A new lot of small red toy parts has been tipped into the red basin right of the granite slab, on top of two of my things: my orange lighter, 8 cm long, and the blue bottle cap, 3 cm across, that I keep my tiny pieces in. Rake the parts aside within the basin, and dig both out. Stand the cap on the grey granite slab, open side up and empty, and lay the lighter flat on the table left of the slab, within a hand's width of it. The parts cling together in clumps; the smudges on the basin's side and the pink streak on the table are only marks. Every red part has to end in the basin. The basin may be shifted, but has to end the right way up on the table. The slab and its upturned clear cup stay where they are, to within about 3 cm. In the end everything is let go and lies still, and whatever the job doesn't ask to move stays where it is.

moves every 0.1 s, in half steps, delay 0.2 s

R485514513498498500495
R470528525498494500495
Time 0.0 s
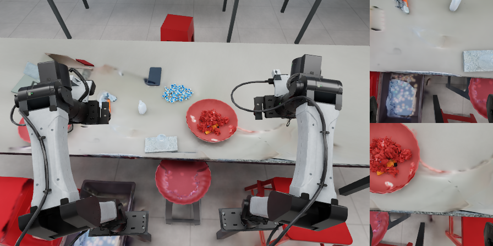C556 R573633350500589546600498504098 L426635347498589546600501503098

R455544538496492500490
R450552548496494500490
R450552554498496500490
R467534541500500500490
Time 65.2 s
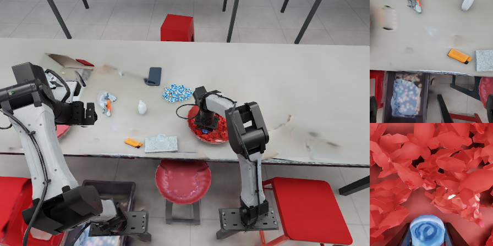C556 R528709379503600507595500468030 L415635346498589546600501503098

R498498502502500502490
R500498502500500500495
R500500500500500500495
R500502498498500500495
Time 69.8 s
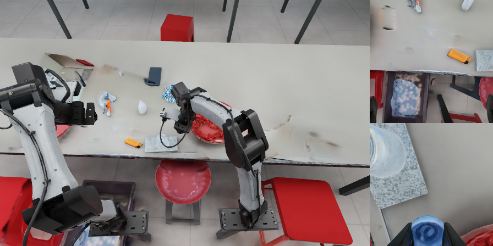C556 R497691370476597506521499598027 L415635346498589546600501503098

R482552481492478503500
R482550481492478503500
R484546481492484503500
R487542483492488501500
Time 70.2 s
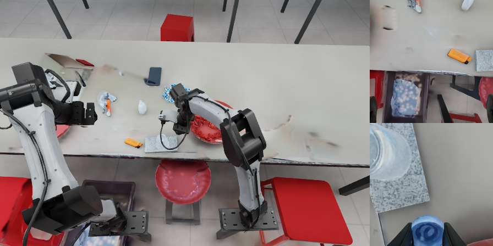C556 R495694369475597505512498599027 L415635346498589546600501503098

R491538483492492501500
R493536485492496501500
R493536485490496501500
R495536484490496501500
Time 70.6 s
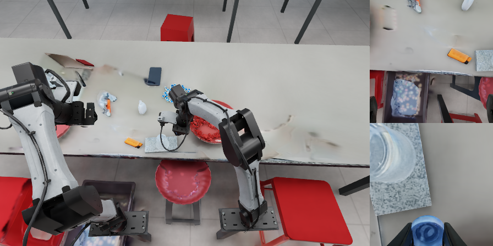C556 R494694369475597504508498600027 L415635346498589546600501503098

R495530486492498501500
R497520490
R498506496
R496498502
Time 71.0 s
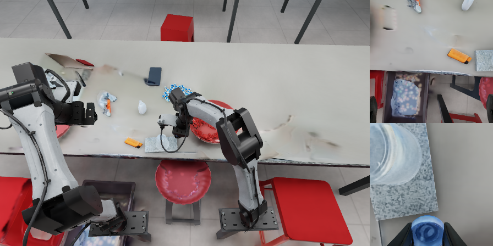C556 R494699367475597500507502600027 L415635346498589546600501503098

hold
hold
hold
R496504496
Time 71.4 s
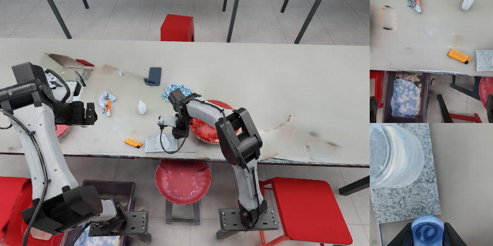C556 R493699367474597500507501600027 L415635346498589546600501503098

R487510493
R483514489
R481520488
R483522489
R485522493
R490516495
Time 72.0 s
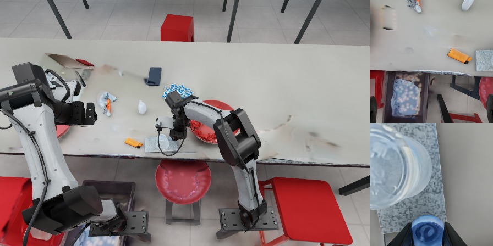C556 R490701365474596500505501600027 L415635346498589546600501503098

R496516498
R500518502
R502522502
R504522502
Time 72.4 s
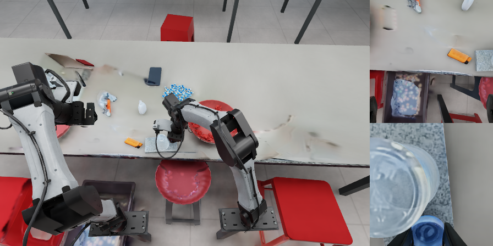C556 R488703364473596500505502600027 L415635346498589546600501503098

R504520502
R502514504
R502508504
R502508504
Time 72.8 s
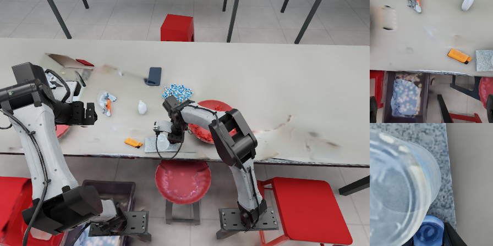C556 R488705364474596500506502600027 L415635346498589546600501503098

R502508504
R502508504
R502508504
R502508504
R504508502
R504508502
R504508502
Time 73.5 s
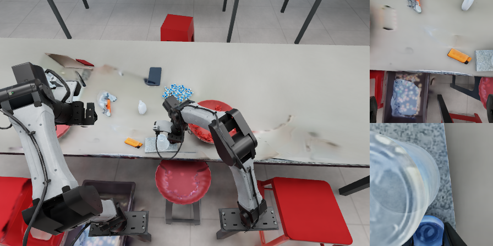C556 R488705364473596500507502600027 L415635346498589546600501503098

R502506500500500498514
R500506500500500498512
R500502498500500498507
R500498500
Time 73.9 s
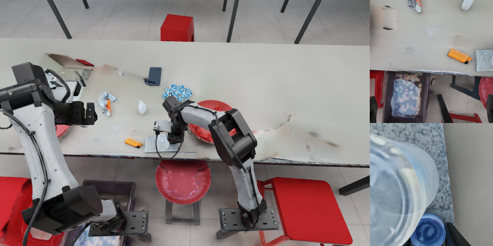C556 R488706364474596500507502600039 L415635346498589546600501503098

R502480500
R502464500
R508444501
R512424503
R520396504
R530374503
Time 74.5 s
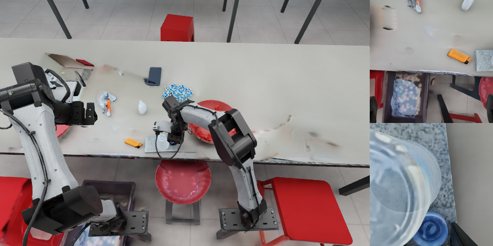C556 R488704364475597499507503600039 L415635346498589546600501503098

R532364503506498503500
R534364503506498503500
R526396498506496503500
R519428492
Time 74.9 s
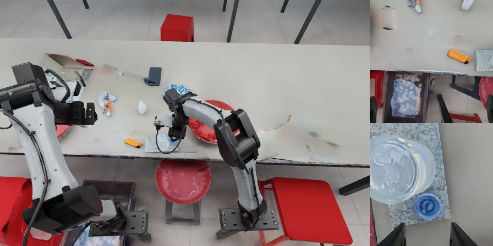C556 R491692365475597499508503600039 L415635346498589546600501503098

R515450491
R512454495
R508454497504498504500
R506454501506498505500
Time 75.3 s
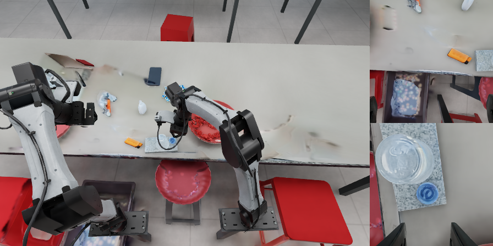C556 R493689364476597498507504600039 L415635346498589546600501503098

R500462504506498505500
R498478504
hold
R500510498
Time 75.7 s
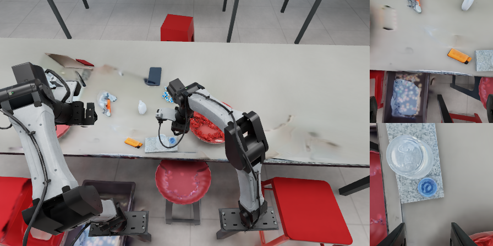C556 R493682365474597501506500600039 L415635346498589546600501503098

R500510498
R498510498
R498510498
R500510498
R500510498
R500510498
R500510498
R500510498
R502510498
R502510498
R502508498
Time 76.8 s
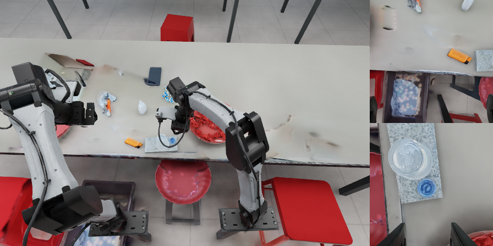C556 R493682364474597501506501600039 L415635346498589546600501503098

R500506498
hold
hold
hold
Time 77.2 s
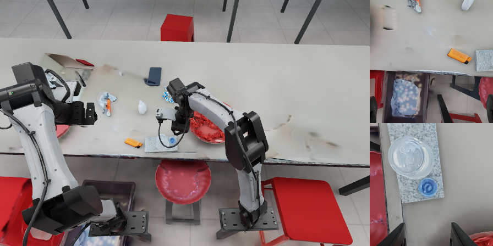C556 R493683364474597500506502600039 L415635346498589546600501503098

hold
hold
hold
hold
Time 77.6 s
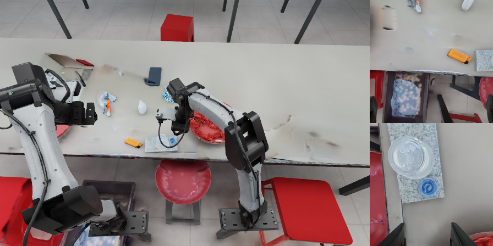C556 R493683364474597500506502600039 L415635346498589546600501503098

hold
hold
hold
hold
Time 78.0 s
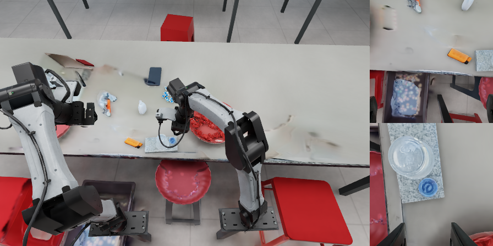C556 R493683364474597500506502600039 L415635346498589546600501503098

hold
hold
hold
hold
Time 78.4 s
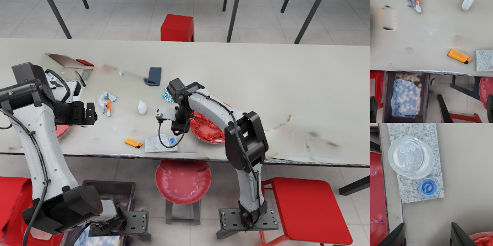C556 R493683364474597500506502600039 L415635346498589546600501503098

done
